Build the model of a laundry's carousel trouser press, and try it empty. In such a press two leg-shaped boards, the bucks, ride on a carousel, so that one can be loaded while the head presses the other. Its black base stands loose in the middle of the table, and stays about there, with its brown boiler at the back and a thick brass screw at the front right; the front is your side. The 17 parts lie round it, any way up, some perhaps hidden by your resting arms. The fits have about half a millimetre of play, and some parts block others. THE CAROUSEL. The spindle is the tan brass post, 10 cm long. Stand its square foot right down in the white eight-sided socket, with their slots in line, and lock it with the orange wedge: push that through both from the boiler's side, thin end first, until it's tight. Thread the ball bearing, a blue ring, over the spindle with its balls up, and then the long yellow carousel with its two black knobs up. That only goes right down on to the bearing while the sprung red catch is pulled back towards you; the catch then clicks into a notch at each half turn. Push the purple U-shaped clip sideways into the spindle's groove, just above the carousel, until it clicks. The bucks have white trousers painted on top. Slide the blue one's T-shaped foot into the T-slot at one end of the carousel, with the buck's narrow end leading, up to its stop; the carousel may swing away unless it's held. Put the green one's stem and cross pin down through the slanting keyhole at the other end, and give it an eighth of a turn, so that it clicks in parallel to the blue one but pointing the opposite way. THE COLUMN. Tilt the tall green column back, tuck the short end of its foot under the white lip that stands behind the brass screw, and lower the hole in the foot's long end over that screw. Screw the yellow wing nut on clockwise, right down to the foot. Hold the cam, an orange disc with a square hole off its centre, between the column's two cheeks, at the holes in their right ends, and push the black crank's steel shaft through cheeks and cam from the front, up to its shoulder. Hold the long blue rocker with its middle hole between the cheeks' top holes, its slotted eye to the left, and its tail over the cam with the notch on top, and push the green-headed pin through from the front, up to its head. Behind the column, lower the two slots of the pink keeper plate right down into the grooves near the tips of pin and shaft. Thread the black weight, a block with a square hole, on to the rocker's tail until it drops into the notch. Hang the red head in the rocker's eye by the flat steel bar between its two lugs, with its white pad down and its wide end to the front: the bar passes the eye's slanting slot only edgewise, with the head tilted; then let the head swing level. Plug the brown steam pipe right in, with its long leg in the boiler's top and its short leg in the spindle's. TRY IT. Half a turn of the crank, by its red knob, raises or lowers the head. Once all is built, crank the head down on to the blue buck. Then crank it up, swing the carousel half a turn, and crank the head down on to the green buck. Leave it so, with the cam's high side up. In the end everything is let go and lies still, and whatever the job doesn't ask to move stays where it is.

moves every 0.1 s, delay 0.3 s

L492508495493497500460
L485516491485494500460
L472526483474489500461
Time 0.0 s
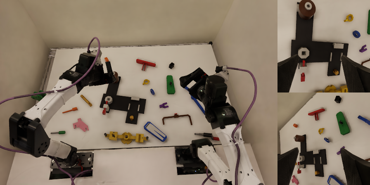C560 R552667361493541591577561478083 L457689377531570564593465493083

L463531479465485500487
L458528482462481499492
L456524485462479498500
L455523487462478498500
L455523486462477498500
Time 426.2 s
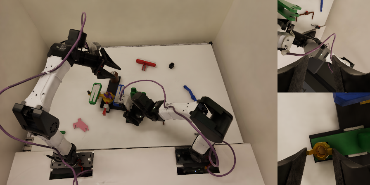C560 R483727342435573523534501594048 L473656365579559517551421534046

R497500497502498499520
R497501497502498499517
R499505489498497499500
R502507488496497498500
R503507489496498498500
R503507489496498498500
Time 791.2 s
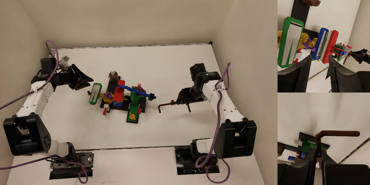C560 R544698353484597516522520405008 L435688375561558555557421520033

R443431532522483520493
R438430536526482522493
R435426540530481524493
R430425541534479526493
R427423543537478528493
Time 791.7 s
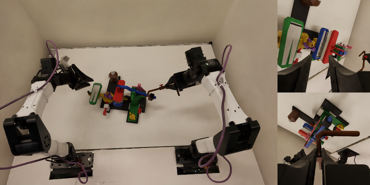C560 R526675363462587532532544416008 L435688375561558555557421520033

R425428541540476530493
R424430538542475531493
R424440534542474531493
R425452529541474531493
R429472524537474529493
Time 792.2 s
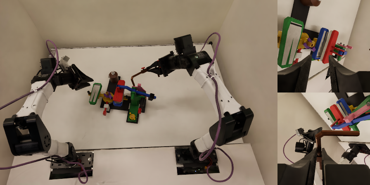C560 R502659378433560543532576444008 L435688375561558555557421520033

R434488520534475527493
R439500517531477526493
R443507513529478525493
R447518511525480523493
R451525510523481521493
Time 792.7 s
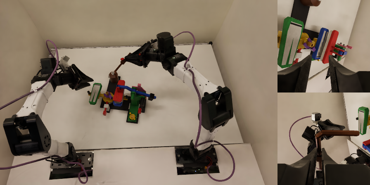C560 R476662391410526535520596479008 L435688375561558555557421520033

R458527509519485518493
R464521509518487516493
R474507505517491514493
R481498501515493512493
R488490497512495510493
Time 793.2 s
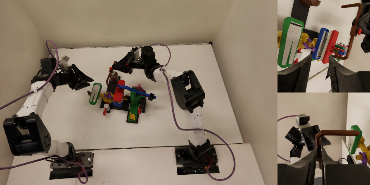C560 R459690399403511520509599490008 L435688375561558555557421520033

R491486496510496508493
R492478495509496508493
R493474495509496507493
R493473495508497507493
R493473495508497507493
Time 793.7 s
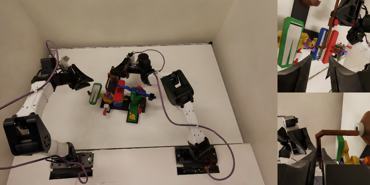C560 R456700401402506517506600494008 L435688375561558555557421520033

R493474495507497507493
R493474495507497506493
R494477496506497506493
R496483497505498504493
R499490498503499502493
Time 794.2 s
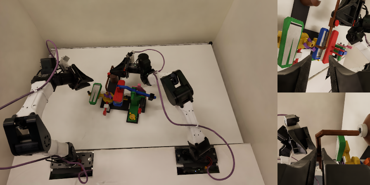C560 R455697400401503516503600497008 L435688375561558555557421520033

R501496500
hold
hold
hold
hold
